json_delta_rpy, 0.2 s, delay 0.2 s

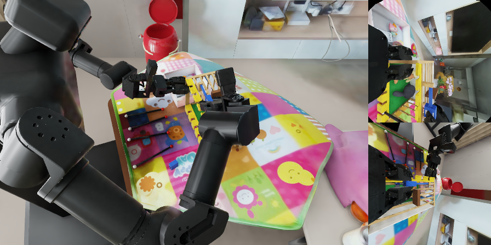R 462 -13 266, 2 76 -65, 100 -3 0, 18. L 445 163 190, 97 -4 -26, -4 -100 0, 12. Camera 189 -481 915, 19 53 -83, 94 -34 0

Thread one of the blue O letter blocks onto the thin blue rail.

{"right": {"grip": 0.41}, "left": {"grip": 0.00}}
